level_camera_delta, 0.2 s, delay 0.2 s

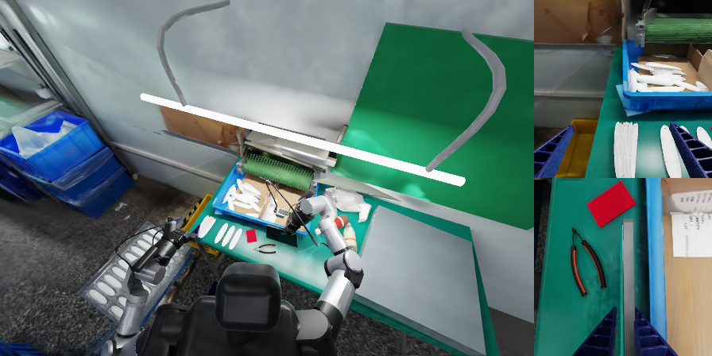R 101 1033 500, -50 87 -1, 31 19 93, 18. L -357 931 499, 30 26 92, 95 -2 -31, 103. Camera 1120, 1 77 64, 100 -2 0

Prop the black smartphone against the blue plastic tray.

R502496504500500500499
